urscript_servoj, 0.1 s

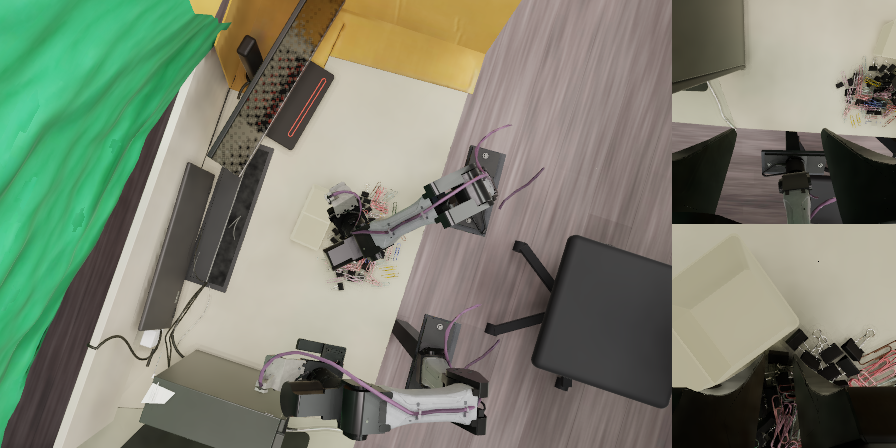R joints 41 111 64 -38 46 83, 320 -76 19, 52 -50 -69, -68 -73 0, 28. L joints 11 87 110 -86 4 9, 282 279 310, 46 1 -89, 2 -100 0, 87. Camera 308 46 1461, 1 -6 -100, -96 -27 0
servoj([0.7239, 1.9439, 1.1226, -0.6607, 0.8049, 1.4424]) # right
rq_move(174) # right
servoj([0.1973, 1.5149, 1.9229, -1.5086, 0.0772, 0.1560]) # left
rq_move(0) # left

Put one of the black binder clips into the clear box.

servoj([0.7205, 1.9493, 1.1263, -0.6617, 0.8096, 1.4368]) # right
rq_move(182) # right
